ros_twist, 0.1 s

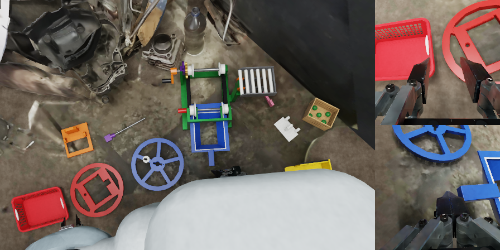R 168 -50 108, 38 60 -71, 92 -17 35, 0. L 51 455 114, 66 29 -69, 19 -96 -22, 36. Camera 104 48 1194, 22 -2 -98, -9 -100 0

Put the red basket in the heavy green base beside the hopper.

right_twist: {linear: {x: 0.000, y: 0.000, z: 0.000}, angular: {x: 0.00, y: 0.00, z: 0.00}}
right_gripper: {position: 0.000}
left_twist: {linear: {x: -0.033, y: 0.026, z: -0.036}, angular: {x: -0.01, y: -0.02, z: 0.13}}
left_gripper: {position: 0.036}
